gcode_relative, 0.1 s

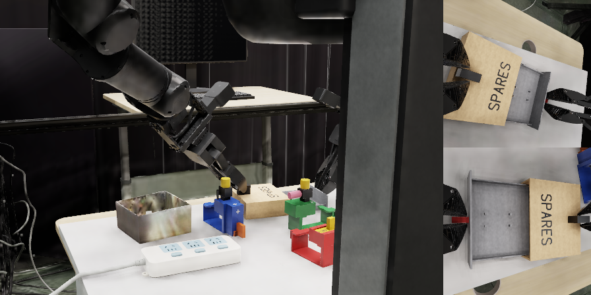R 422 -305 24, 7 49 -87, 99 -15 0, 8. L 447 -110 54, 11 -68 -73, -99 -16 0, 16. Camera -599 405 400, 89 -40 -21, -41 -91 0

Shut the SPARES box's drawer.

T1 G91 G1 X1.1 Y5.5 Z0.2 A0.0 B0.0 C0.0 S0.0
T2 G91 G1 X0.3 Y0.4 Z0.0 A0.0 B0.0 C0.0 S0.0
